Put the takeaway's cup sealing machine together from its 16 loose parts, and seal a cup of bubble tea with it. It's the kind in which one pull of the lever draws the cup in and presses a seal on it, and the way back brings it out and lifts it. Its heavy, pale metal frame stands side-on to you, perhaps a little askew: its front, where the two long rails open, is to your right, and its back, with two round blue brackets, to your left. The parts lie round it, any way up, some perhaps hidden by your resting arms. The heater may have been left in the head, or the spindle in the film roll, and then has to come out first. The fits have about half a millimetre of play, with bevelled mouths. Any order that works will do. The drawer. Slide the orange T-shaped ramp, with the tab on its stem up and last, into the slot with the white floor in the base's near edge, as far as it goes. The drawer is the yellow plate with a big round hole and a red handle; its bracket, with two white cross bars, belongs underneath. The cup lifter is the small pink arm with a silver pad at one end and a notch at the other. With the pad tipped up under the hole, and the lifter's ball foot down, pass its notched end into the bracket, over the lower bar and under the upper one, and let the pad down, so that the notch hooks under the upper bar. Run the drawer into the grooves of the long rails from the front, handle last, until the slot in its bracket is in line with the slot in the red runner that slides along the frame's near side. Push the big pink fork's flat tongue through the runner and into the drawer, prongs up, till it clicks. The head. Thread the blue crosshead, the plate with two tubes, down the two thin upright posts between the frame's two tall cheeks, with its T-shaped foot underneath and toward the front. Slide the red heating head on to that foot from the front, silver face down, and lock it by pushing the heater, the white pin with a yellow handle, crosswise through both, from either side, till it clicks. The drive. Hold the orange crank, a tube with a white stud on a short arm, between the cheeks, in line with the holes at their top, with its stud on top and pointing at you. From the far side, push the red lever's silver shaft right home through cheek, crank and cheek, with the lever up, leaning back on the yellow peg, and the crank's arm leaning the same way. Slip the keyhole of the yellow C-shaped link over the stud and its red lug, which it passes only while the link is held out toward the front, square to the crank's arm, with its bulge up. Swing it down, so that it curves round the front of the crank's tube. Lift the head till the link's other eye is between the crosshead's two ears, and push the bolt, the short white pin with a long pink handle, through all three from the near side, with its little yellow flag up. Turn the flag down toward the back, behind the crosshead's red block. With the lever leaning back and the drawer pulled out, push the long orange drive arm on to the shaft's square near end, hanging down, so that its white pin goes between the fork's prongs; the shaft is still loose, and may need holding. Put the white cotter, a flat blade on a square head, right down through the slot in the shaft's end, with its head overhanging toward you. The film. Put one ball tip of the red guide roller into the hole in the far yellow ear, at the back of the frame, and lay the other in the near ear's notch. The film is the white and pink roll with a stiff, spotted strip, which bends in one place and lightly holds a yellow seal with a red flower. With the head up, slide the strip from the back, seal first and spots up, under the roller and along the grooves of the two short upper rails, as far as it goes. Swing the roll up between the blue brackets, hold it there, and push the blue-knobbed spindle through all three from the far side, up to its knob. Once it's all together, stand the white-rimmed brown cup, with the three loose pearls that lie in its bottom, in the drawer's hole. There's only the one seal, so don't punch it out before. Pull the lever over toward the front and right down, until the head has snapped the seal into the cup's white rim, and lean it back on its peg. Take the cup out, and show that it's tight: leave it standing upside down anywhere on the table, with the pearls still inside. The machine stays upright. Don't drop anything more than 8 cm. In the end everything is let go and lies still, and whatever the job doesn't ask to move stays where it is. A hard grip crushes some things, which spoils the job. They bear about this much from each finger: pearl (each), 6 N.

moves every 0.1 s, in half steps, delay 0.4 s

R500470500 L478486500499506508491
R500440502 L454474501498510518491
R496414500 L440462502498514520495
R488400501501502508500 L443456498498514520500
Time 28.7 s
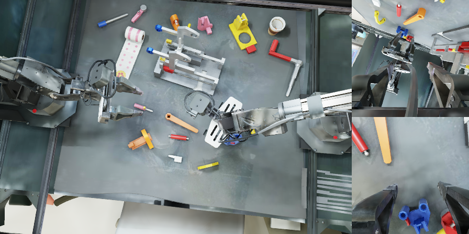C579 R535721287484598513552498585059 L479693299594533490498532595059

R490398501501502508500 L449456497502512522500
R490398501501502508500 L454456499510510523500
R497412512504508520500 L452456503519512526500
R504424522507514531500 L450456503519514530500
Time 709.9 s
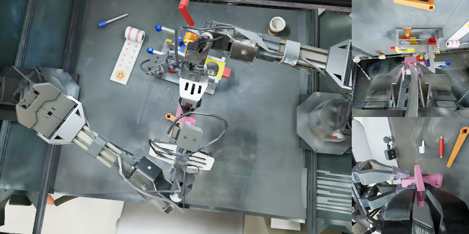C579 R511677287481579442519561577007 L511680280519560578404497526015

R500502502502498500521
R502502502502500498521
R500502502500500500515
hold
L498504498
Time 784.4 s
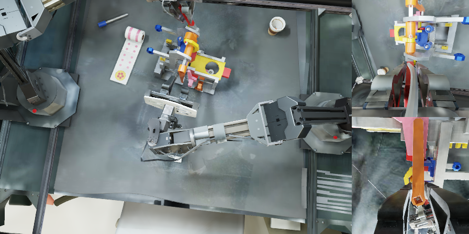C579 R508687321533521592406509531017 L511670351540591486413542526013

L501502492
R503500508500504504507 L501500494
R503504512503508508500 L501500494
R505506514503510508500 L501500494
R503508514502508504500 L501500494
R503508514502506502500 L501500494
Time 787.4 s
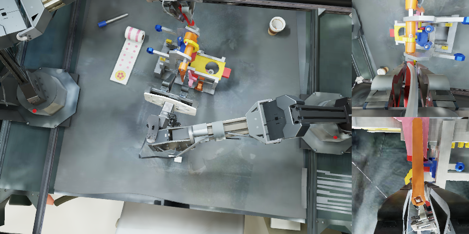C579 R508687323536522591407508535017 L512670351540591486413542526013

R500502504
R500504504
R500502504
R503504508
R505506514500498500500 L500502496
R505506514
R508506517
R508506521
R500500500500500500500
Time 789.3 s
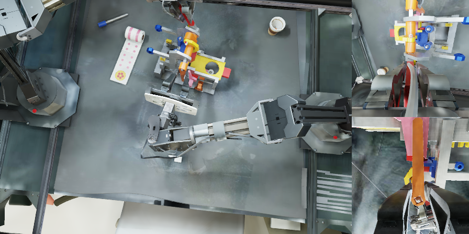C579 R508687323534520592406507533017 L512670351540591486413542526013

R503512514496502496500
R503510514493502493500
R503510514493502489500
R503508512493502489500
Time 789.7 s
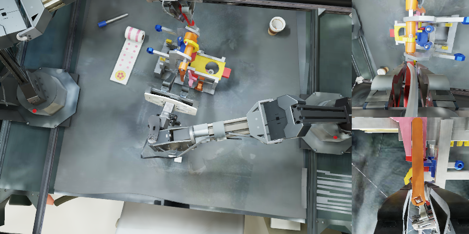C579 R508687323534520592406505534017 L512670351540591486413542526013

R500508504495500492500
R500508502 L502502496
R500506502500500502500 L502502496
R500506502501500506500
R500506502503500510500
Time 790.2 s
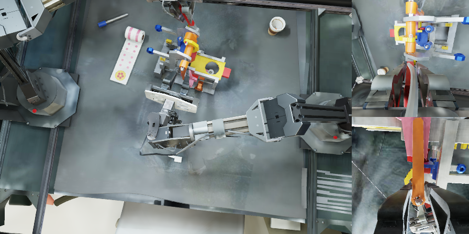C579 R509687324536521591407511535017 L512670351540591486413542526013

R500506502503500510500
R502508500501498506500
R502508500
R502510500496498496500
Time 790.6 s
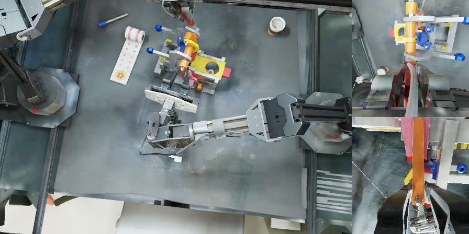C579 R509687325536521591407508535017 L512670351540591486413542526013

R502510500495500492500
R502510500495500492500
R500508498
R500510498
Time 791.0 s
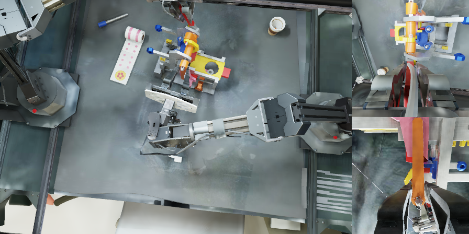C579 R509687325535520591406505535017 L512670351540591486413542526013

R498508498
R497510494
R497508494
R497508494
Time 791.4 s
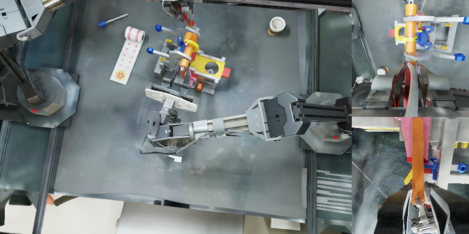C579 R509687326537521591407508536017 L512670351540591486413542526013

R497508494
R497510494
R497508494
R497508494
R497508494
R497508494
R497510494
R497508494
R497510494
R497508494
R497508494
R497508494
R497508494
R497508494
R497508494
R497508494
R497508494
R497508494
R500508496
R497508494
R498504498
R500504502
R500502502500500500522
R500504500500498500522
R500502500500500500513
hold
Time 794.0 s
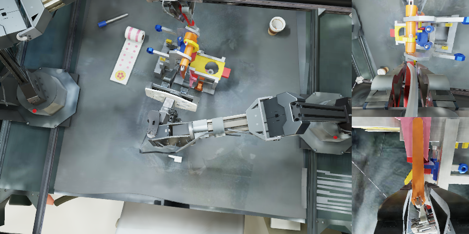C579 R509687326537521591407508536017 L512670351540591486413542526013

hold
hold
hold
hold
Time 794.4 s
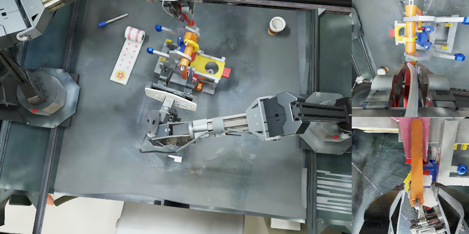C579 R509688326536521591407509535038 L512670351540591486413542526013

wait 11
L500500498500502500526
L500500498500502500526
L500500500500502500520
L494502521
L491500531502494500500
L491502533502494500500
L491500533504494500500
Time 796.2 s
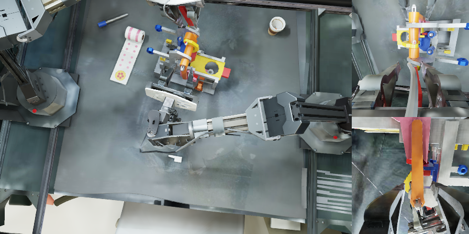C579 R509688326537521591407509536038 L513670346539590483414543529037

L491500533504494500500
L491500533504494500500
L491500535502494500500
L489498535504494500500
L491498535504494500500
L491498531504494500500
L491498533504494500500
L489498535504494500500
L491498533502494500500
L491498533502494500500
L491498533504494500500
L491496533504494500500
L491498535504494500500
L491496535504494500500
L491498535504494500500
L491498535504494500500
L491498535504494500500
L491496533504494498500
L491496533504494498500
L493496533502494498500
L491494535504494500500
L491494533504494500500
L491496535504494500500
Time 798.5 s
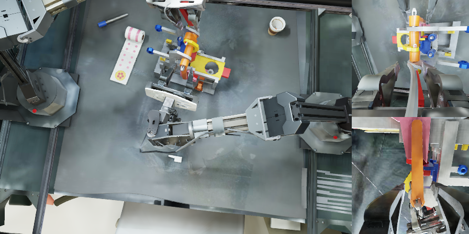C579 R509688326537521591407509536038 L513671346539591483414542529038

L493492535504494498500
L493494535504494498500
R495498486 L488480537504494498500
R489494473 L480468538504494498500
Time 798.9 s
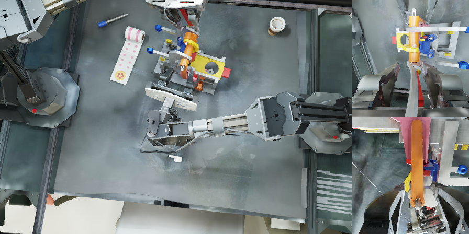C579 R509688326537521591407509536038 L513671345538591483414542529038

R486494463498500502500 L478456540504494498500
R485492455 L476446543506492495500
R490502461491496515500 L464452518510500495510
R495506468487496527500 L451460491514510495510
R496504482486496525500 L453468489512510495506
R500494482486498525500 L455482474512514497500
